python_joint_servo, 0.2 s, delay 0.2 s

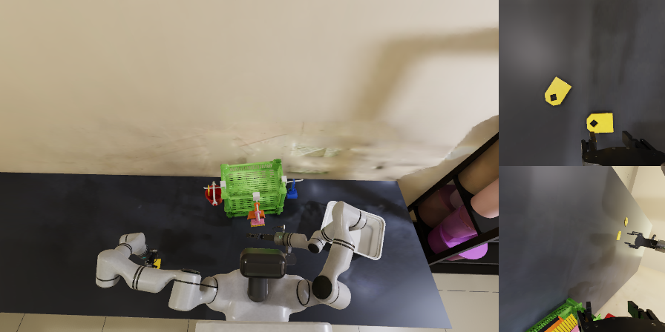R joints 82 66 156 -119 112 -39 218, 274 17 194, 25 80 -55, -22 60 77, 63. L joints -11 -40 145 82 74 44 96, 175 513 65, 0 2 -100, 100 5 0, 48. Camera -126 14 1422, 54 2 -84, 3 -100 -1
right.servo_j([1.436, 1.160, 2.721, -2.085, 1.952, -0.673, 3.808])
right.gripper.move(0.063)
left.servo_j([-0.194, -0.698, 2.538, 1.428, 1.292, 0.775, 1.679])
left.gripper.move(0.048)

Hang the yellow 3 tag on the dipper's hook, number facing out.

right.gripper.move(0.064)
left.servo_j([-0.174, -0.689, 2.540, 1.433, 1.294, 0.761, 1.653])
left.gripper.move(0.049)
